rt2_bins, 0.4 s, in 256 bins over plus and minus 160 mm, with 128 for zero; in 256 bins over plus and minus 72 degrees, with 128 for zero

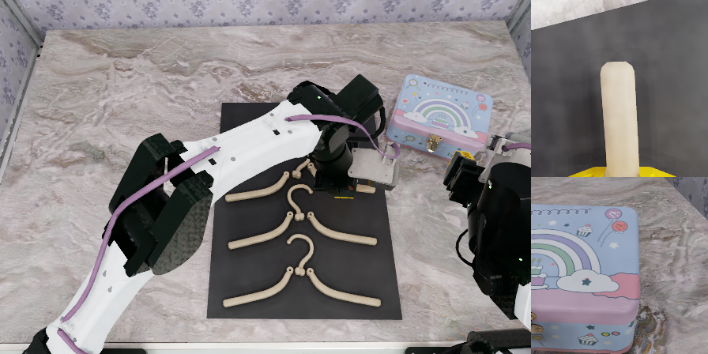R 307 -349 124, 85 -34 -40, -36 -93 2, 53. L 310 -140 40, -6 -39 -92, -97 24 -3, 11. Camera 1 -1 704, 44 2 -90, 0 -100 -2

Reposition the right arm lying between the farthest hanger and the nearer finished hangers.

0 128 128 128 128 128 128 108 129 128 129 128 128 128 255
